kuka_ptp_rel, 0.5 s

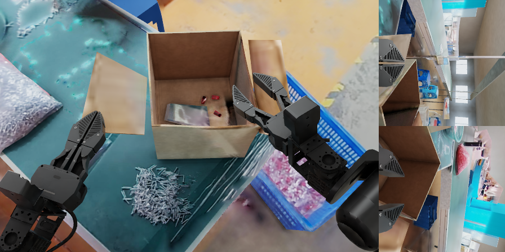R joints -12 -46 11 -134 -49 47 -8, 550 -134 254, 84 46 -30, 52 -84 16, 47. L joints 23 30 8 -152 35 31 8, 449 171 279, 95 -31 -7, -31 -95 1, 3. Camera 164 -3 863, 43 -1 -90, 1 -100 2

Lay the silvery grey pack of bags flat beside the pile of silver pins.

R: PTP_REL {A1 -45.33, A2 10.12, A3 39.10, A4 31.74, A5 13.32, A6 16.81, A7 34.96}
R: GRIP(87.8)
L: PTP_REL {A1 14.78, A2 -3.35, A3 16.15, A4 -0.64, A5 3.67, A6 -6.47, A7 -7.15}
L: GRIP(39.9)
